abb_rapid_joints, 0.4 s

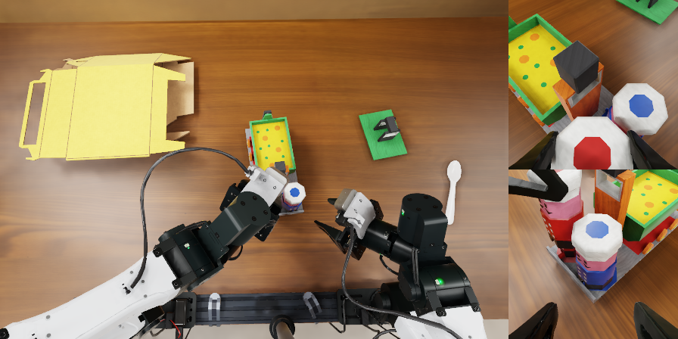R joints 5 31 16 -29 -39 -32, 181 -122 124, 49 68 -54, 81 -58 0, 52. L joints -54 66 34 -7 -13 -11, 222 -4 148, 61 -49 -62, -62 -79 1, 44. Camera 61 29 791, 31 -1 -95, -2 -100 0
T_ROB_R: MoveAbsJ [4.9,30.7,15.8,-28.6,-39.3,-32.1], vmax, fine, tool0;
T_ROB_R: g_MoveTo 52.2;
T_ROB_L: MoveAbsJ [-53.8,66.3,34.2,-7.3,-13.4,-11.4], vmax, fine, tool0;
T_ROB_L: g_MoveTo 44.2;

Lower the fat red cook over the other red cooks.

T_ROB_R: g_MoveTo 51.3;
T_ROB_L: MoveAbsJ [-53.6,67.2,32.2,-4.3,-13.0,-11.2], vmax, fine, tool0;
T_ROB_L: g_MoveTo 33.5;
